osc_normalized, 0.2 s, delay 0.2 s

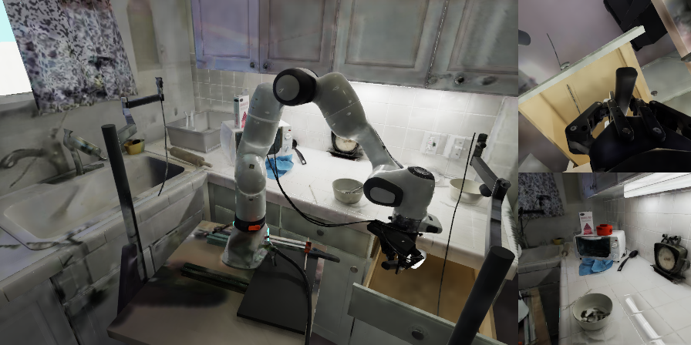R -78 -517 -10, 0 0 -100, 67 74 0, 28. Camera -877 -304 676, 86 26 -44, 29 -96 0

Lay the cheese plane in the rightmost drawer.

[-0.025, -0.117, -0.139, 0.001, 0.003, 0.185, 1.00]
